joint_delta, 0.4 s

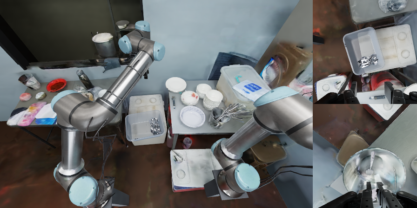R joints 17 -83 99 -119 -84 -22, 328 -911 261, 17 -20 -97, 76 64 0, 13. L joints 52 -59 42 -73 -90 62, 628 73 388, 0 0 -100, 99 -17 0, 52. Camera -97 50 971, 62 -3 -78, -7 -100 -1

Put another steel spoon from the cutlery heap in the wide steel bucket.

R523575650274495522487 L500500500500500500499
